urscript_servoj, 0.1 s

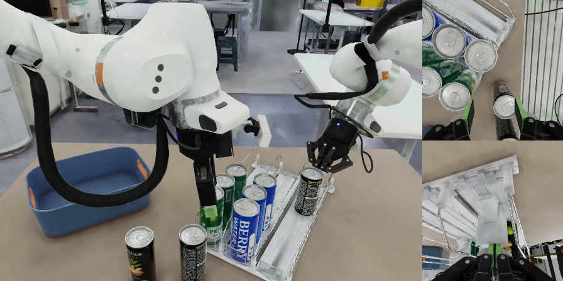R joints -3 23 4 -102 27 97 41, 529 -278 73, -40 46 -79, -76 -65 1, 0. L joints -59 -11 10 -129 -7 124 42, 307 0 172, -4 -15 -99, -100 -3 5, 62. Camera -153 9 562, 87 -1 -49, 0 -100 3
servoj([-0.0463, 0.3984, 0.0691, -1.7728, 0.4780, 1.6880, 0.7208]) # right
rq_move(254) # right
servoj([-1.0380, -0.1992, 0.1707, -2.2538, -0.1175, 2.1556, 0.7381]) # left
rq_move(63) # left

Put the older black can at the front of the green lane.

rq_move(255) # right
servoj([-1.0311, -0.2229, 0.1387, -2.2938, -0.0472, 2.1369, 0.6504]) # left
rq_move(62) # left
